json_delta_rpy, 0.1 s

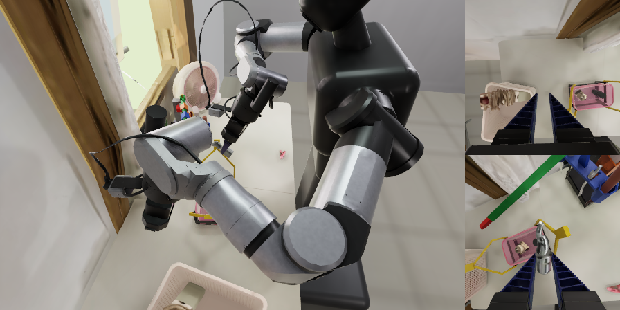R 315 -12 187, 44 8 -89, -25 -94 -21, 32. L 426 325 252, 32 0 -95, -1 -100 0, 26. Camera 215 637 828, 8 -70 -71, -99 -12 1

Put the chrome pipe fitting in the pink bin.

{"right": {"position": {"x": 2.3, "y": 11.1, "z": -8.0}, "rotation": {"roll": -0.5, "pitch": -1.1, "yaw": 2.6}, "grip": 0.00}, "left": {"grip": 0.26}}
